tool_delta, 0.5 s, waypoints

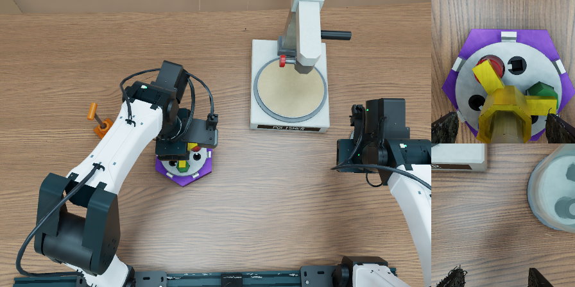R 304 779 246, 3 95 31, 100 -2 -3, 42. L -73 810 285, 18 98 2, -2 3 -100, 62. Camera 903, 1 94 33, 100 -1 0

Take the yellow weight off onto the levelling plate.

R500500500500500500499 L499503514497499498501
